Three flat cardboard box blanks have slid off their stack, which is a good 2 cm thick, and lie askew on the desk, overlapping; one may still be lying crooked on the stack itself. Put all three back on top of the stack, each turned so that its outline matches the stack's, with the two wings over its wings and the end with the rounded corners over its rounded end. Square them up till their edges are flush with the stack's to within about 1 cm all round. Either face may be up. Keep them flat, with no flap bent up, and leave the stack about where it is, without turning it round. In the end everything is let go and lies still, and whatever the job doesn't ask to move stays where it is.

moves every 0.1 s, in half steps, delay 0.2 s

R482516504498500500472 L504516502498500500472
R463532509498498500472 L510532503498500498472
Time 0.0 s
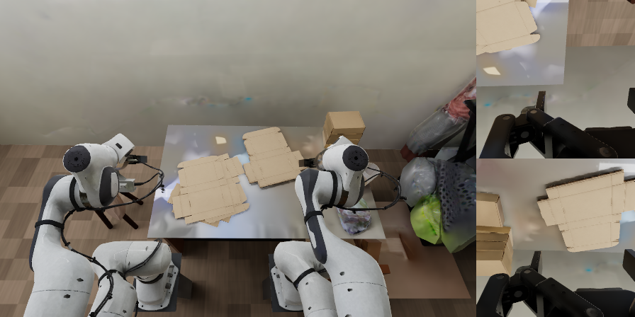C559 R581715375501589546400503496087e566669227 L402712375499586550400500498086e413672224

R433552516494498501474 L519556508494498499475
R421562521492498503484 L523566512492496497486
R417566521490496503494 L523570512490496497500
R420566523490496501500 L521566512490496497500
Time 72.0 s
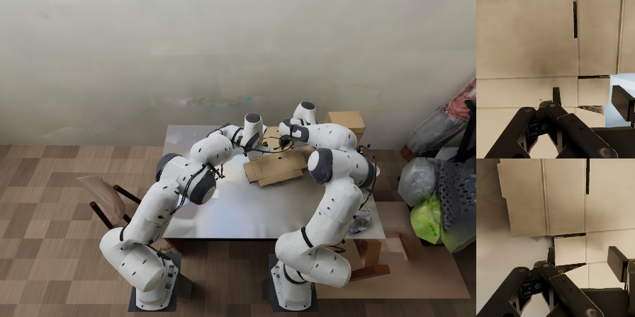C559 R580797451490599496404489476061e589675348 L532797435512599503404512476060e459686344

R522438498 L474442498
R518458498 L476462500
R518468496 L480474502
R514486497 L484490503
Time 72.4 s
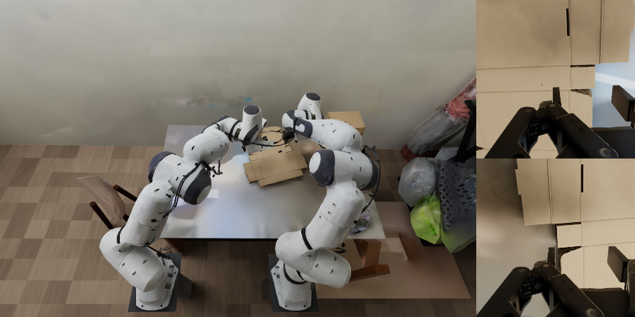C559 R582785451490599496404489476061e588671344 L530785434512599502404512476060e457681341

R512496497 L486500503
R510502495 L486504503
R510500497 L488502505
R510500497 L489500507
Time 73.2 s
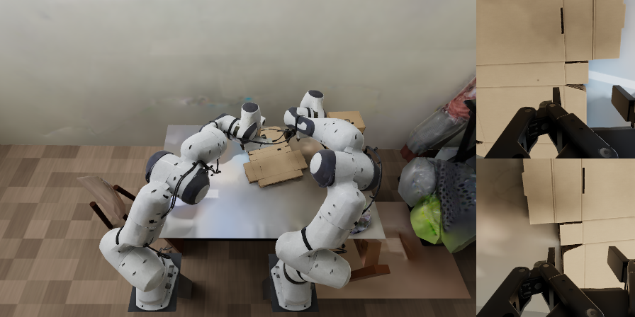C559 R583784451490599496404489476061e588670344 L528785435511599502404511476060e456679341

hold
hold
hold
hold
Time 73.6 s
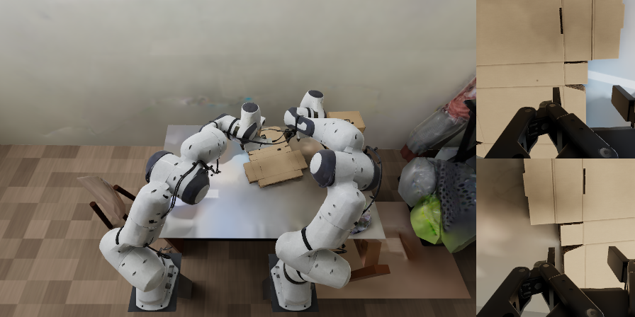C559 R583784451490599496404489476061e588670343 L528785435511599502404511476060e456679341

hold
hold
hold
hold
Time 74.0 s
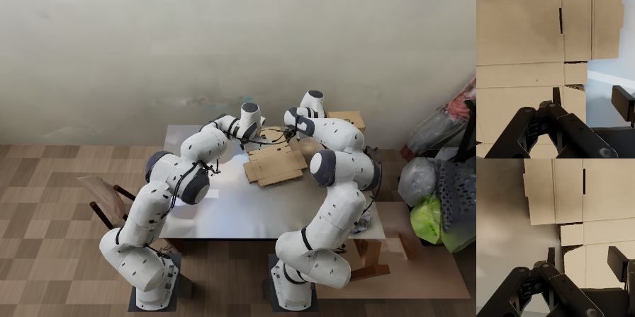C559 R584784451490599496404489476061e588670343 L528785435511599502404511476060e456679341

hold
hold
hold
hold
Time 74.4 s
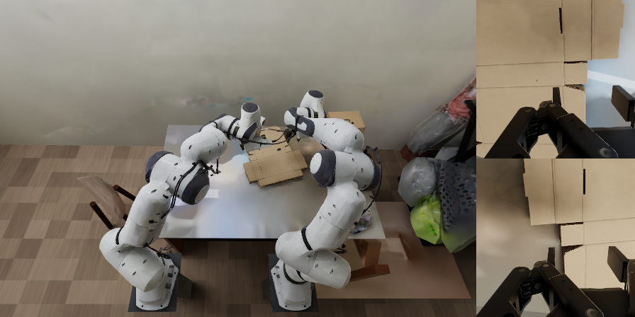C559 R584784451490599496404489476061e588670343 L528785435511599502404511476060e456679341

done
